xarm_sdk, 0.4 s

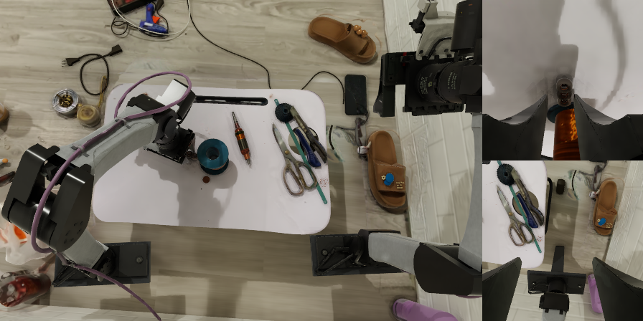R 276 -318 293, 41 5 -91, 5 -100 -3, 85. L 258 110 20, -1 0 -100, 90 -43 -1, 30. Camera 54 -8 874, 21 -2 -98, -4 -100 2
right.set_servo_cartesian([275.6, -317.5, 292.8, -178.1, -24.3, 2.2])
right.set_gripper_position(827)
left.set_servo_cartesian([258.5, 110.4, 20.2, -179.3, 0.0, 64.5])
left.set_gripper_position(295)

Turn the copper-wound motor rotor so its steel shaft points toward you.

right.set_servo_cartesian([277.3, -272.1, 261.0, -176.5, -20.7, 3.0])
right.set_gripper_position(706)
left.set_servo_cartesian([271.1, 119.4, 63.0, -183.2, -0.1, 64.3])
left.set_gripper_position(303)
